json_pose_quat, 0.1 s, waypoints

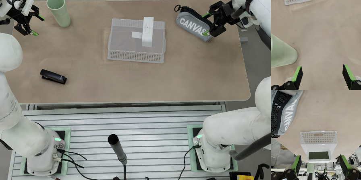R 455 -343 188, 6 58 -82, -99 10 0, 82. L 510 414 115, -13 -57 -81, -97 24 -1, 82. Camera -182 -28 1085, 35 -1 -94, -2 -100 0
{"right": {"position": [0.455, -0.343, 0.188], "rotation": [0.226, -0.638, 0.708, 0.203], "gripper": 0.082}, "left": {"position": [0.510, 0.414, 0.115], "rotation": [0.237, 0.587, -0.750, 0.192], "gripper": 0.082}}

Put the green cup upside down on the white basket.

{"right": {"position": [0.454, -0.343, 0.188], "rotation": [0.227, -0.638, 0.708, 0.200]}, "left": {"position": [0.577, 0.436, 0.109], "rotation": [0.376, 0.543, -0.683, 0.312]}}
